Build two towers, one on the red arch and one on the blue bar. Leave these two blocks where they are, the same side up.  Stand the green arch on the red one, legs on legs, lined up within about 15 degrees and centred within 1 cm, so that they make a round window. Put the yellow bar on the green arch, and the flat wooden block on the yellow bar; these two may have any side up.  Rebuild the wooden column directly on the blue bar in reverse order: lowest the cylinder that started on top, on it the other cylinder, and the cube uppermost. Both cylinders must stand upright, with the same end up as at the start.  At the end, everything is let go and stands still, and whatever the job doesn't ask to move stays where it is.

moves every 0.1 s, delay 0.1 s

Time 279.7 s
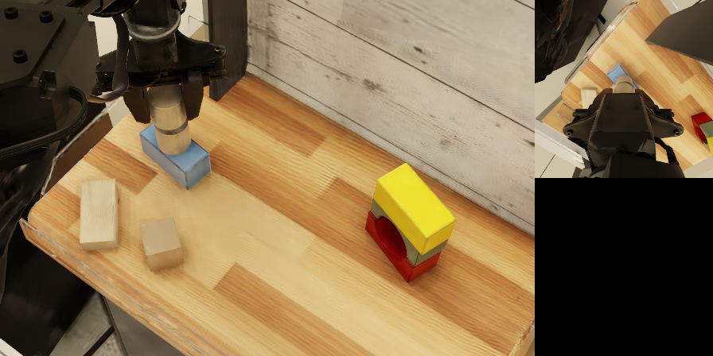C558 R481636351501600502401501485029

R500505500500500499524
R500503501500500499524
R500502501500499500515
hold
hold
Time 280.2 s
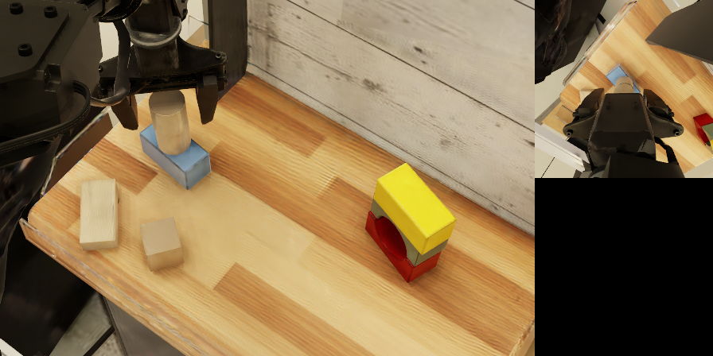C558 R481638351501600501401501486050

hold
R500491500
R500482500
R492473494
R484468488501501500500
R470482478502503500500
R461501468501503500500
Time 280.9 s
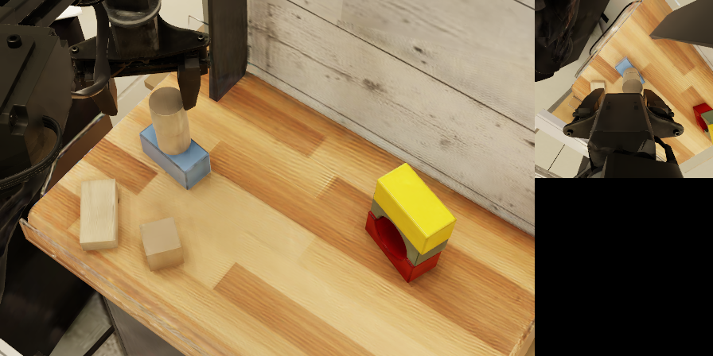C558 R477630347500600501401501488050

R468526473
R480541484500500501500
R491541492
R498539495
R498525498
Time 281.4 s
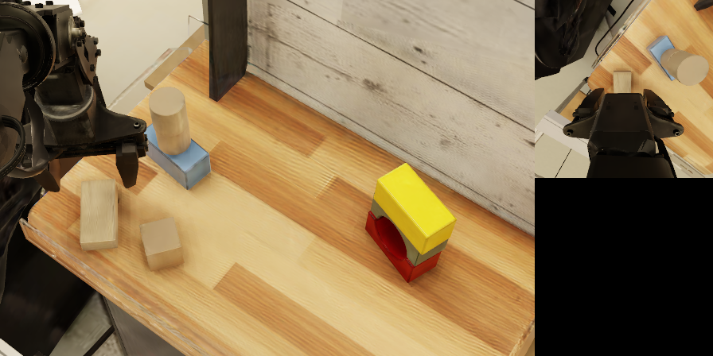C558 R467644338501600502401501490050

R499514497
R499505500
R499502499
hold
hold
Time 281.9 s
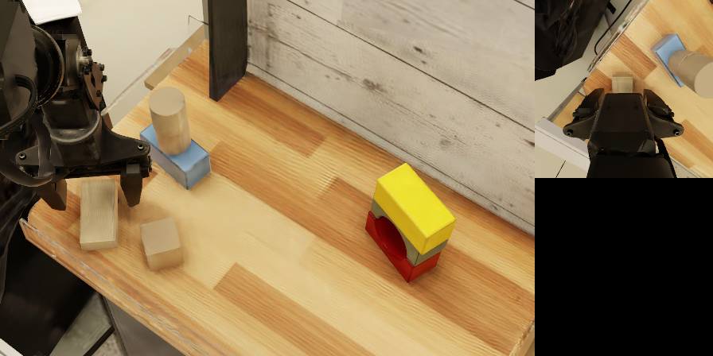C558 R466649338501600501401501490050

R498504500500500500500
R498509500500499500500
R499512499
R499512498
R500508499500499500469
R499505498500499500469
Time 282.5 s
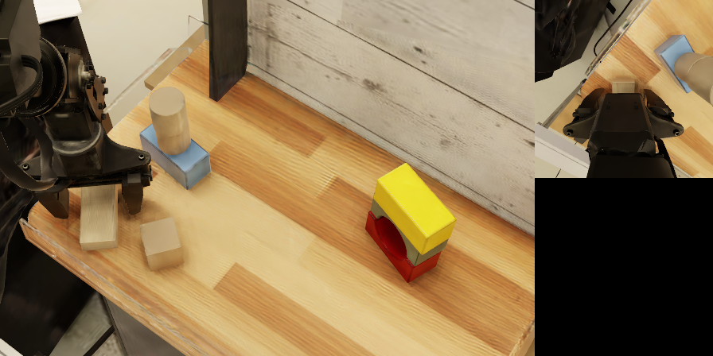C558 R466653338501600502401501489044

R499501499500500500482
R499501500500500500492
R499501499500500501492
R499501499500499501491
R499492499
R500482499
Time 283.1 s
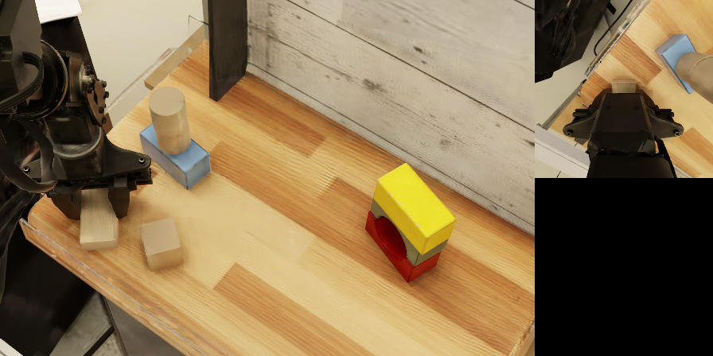C558 R466653338501600502401501490029

R502461500
R503443501
R513438502502497500490
R522440502503495500490
R539453498502493499490
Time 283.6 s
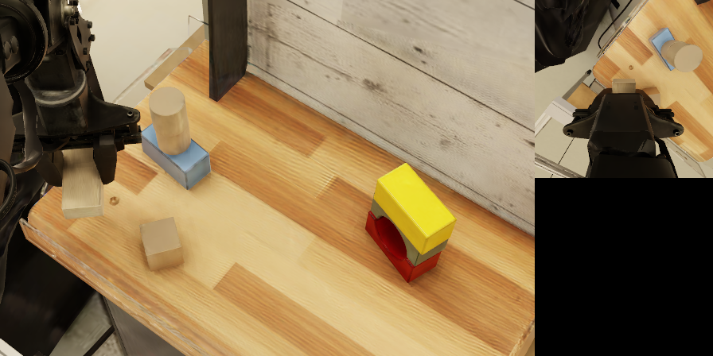C558 R467633336499600498401499487029

R551464497503491499490
R558476494502491499490
R560483492501490499490
R561489492501490499490
R561494491500490499490
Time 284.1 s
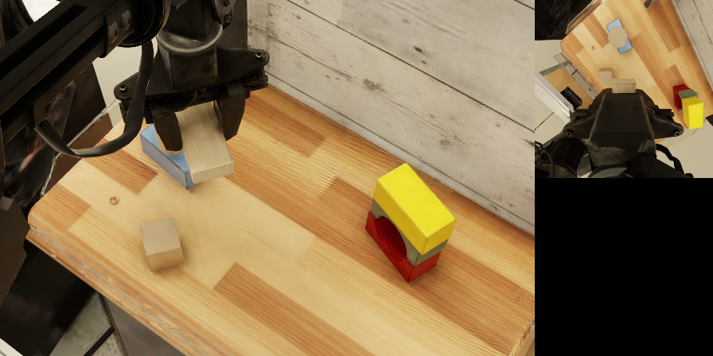C558 R493620334499600502406500466029

R561499490499491500490
R560502490499490500490
R555509491500491500490
R550516491500492500490
R531521493499496500490
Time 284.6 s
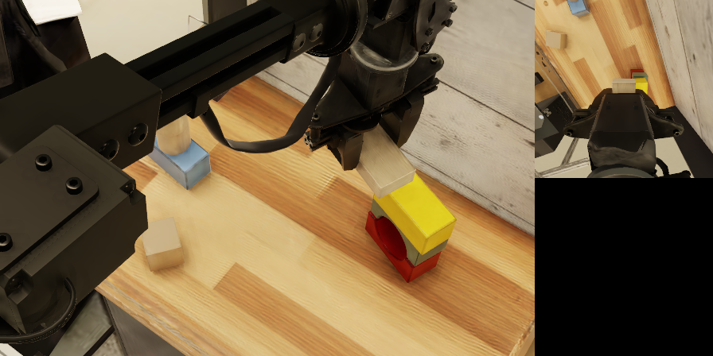C558 R521621331500600502415501447029

R515523496
R506515498
R503508499
R502503498
hold
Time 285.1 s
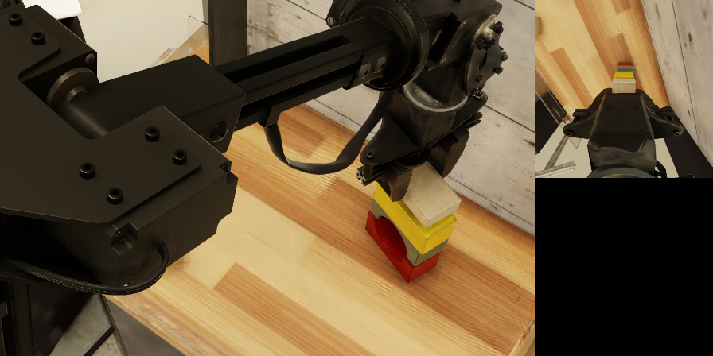C558 R528629330500600502415502447029

R501499499
R502499499
R502499499
hold
hold
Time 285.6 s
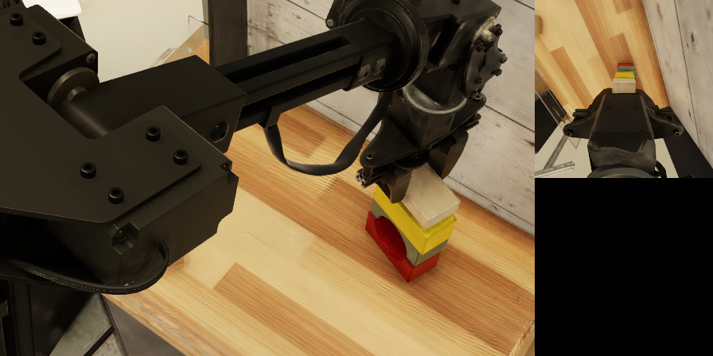C558 R528629330500600502416501446029

hold
R501502500500499500490
R502505499
R501506499
R500506499
R501504499500499500524
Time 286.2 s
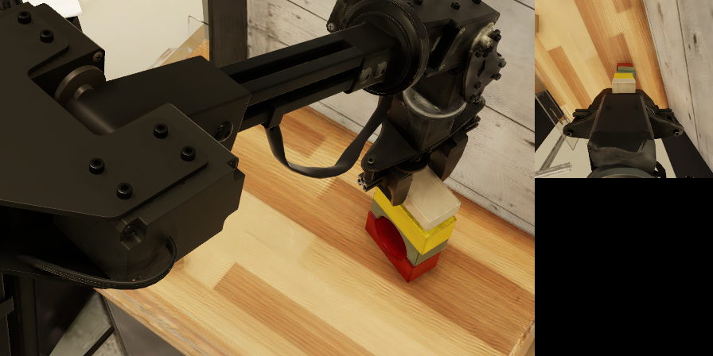C558 R528631330501600502417502445029

R501502499500500500524
R501501499500500500515
hold
hold
hold
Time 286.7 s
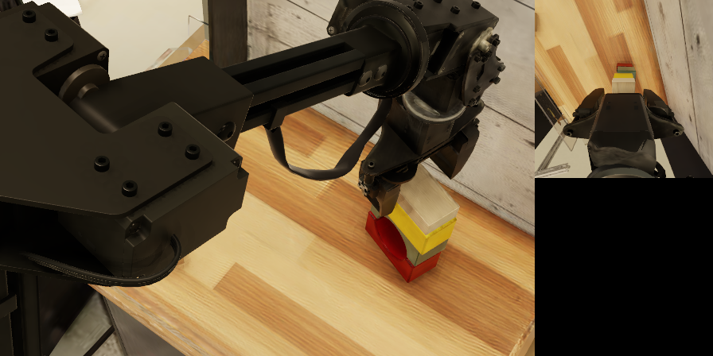C558 R528631330501600502417502444050

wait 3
R499493500
R498485500
R484479500500503500500
R470477500500506500500
R454481500501508500500
R440490500500509500500
R437497500500509500500
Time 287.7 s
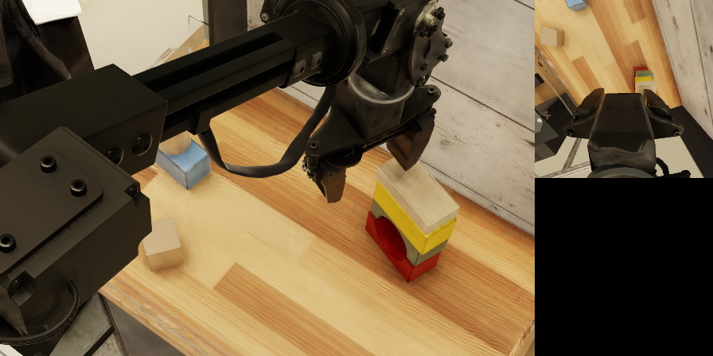C558 R516625329500600501412500453050

R437501500500509500500
R440508499500509500500
R442514500501507500500
R457527499501505500500
R470538499500503500500
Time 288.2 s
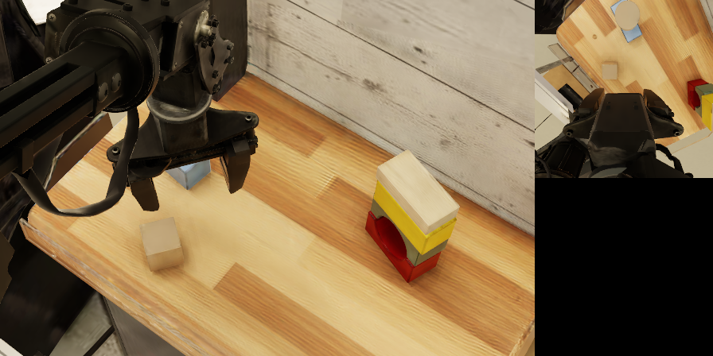C558 R486630328500600501405500469050

R484537499
R493534498
R497521499
R497511498
R497504500
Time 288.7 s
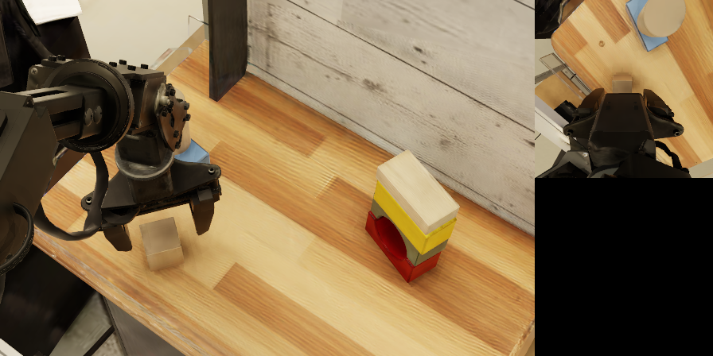C558 R481645328500600501404501471050

R497501500
R497500501
R497500501
R498500501
hold
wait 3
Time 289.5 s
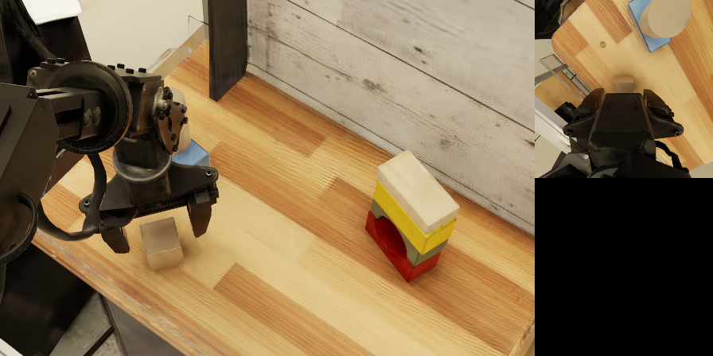C558 R480645328500600501404500471050

hold
R500507500
R500514500
R499517499
R499518498
R500513498499499500469
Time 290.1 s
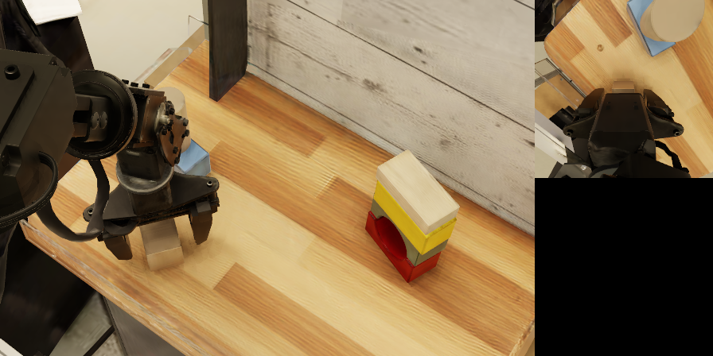C558 R480650328500600502404501472050

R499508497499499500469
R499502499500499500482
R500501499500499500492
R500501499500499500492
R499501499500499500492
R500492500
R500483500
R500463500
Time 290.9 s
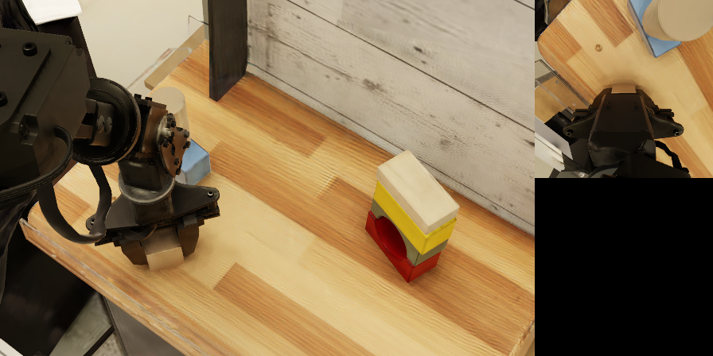C558 R480652328500600501404500472028

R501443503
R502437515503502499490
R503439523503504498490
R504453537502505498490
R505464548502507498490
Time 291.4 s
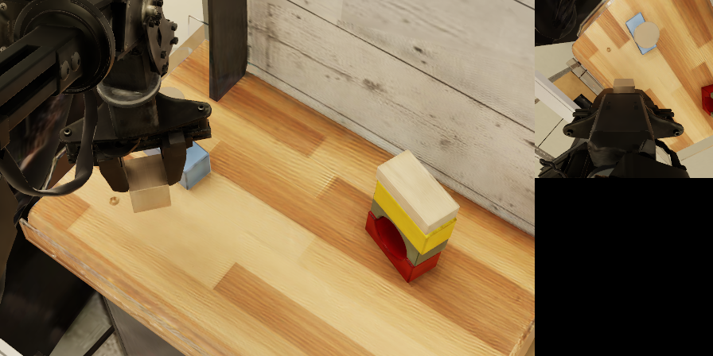C558 R480627333499600501403499476024

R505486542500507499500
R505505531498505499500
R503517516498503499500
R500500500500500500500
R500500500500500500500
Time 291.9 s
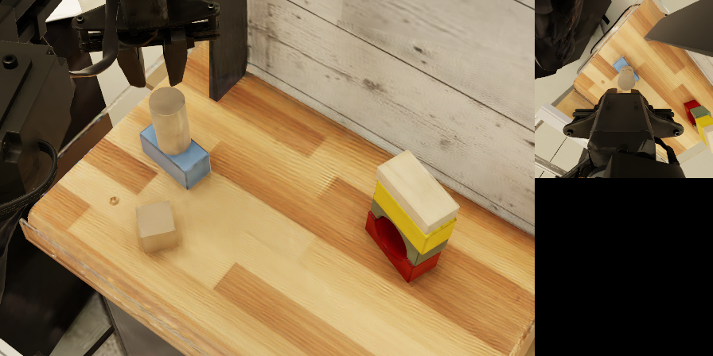C558 R481623349499600502401499485017

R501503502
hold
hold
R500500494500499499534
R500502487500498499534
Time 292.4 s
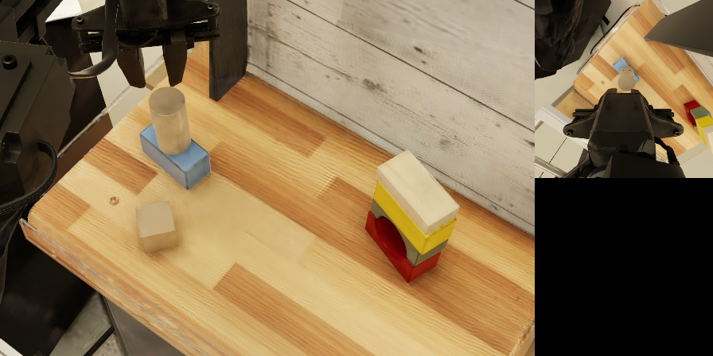C558 R481624349499600502401500485024

R498511468499495499520
R497516454500493499500
R498527460500494499500
R500536474500496499500
R500534486499497500500
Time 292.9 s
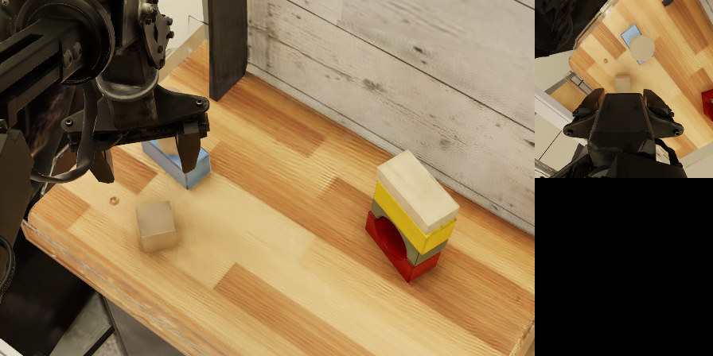C558 R479634334500600503402501479050

R501530493
R502520498
R501511498
R501504499
R501501499
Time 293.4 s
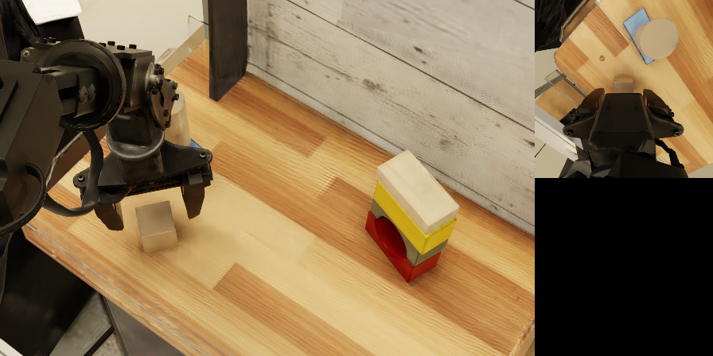C558 R479645332501600502403501477050

hold
hold
R500507499
R499514499500498500500
R499519498
R500519498
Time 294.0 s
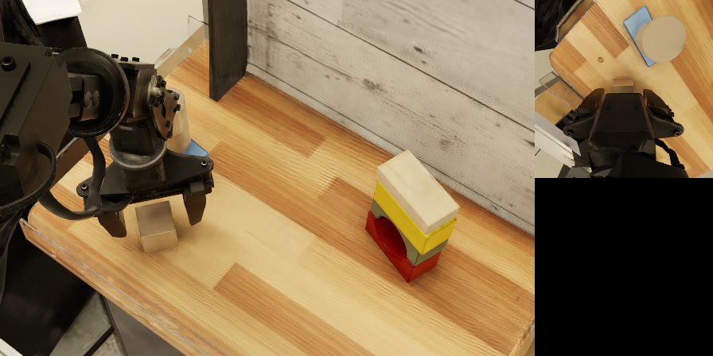C558 R479648332501600502403501476050

R500513498499500500467
R500507498499500500467
R500503499499500500481
R500501500499500500490
R500501500500500500490
